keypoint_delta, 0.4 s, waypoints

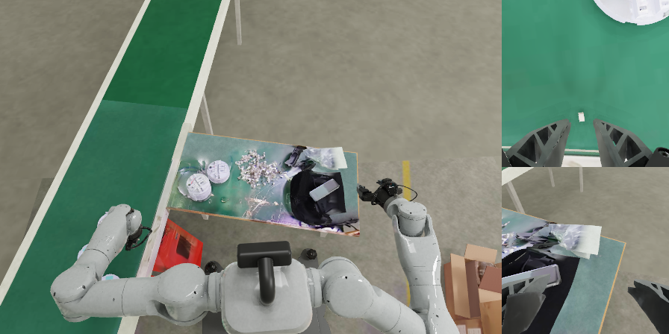R 443 1080 517, -19 58 80, 98 3 21, 79. L -501 1278 368, -16 99 2, 10 0 100, 21. Camera 1299, -1 87 49, 100 2 0

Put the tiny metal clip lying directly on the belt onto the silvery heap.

R500500500 L500512500501500504500500495
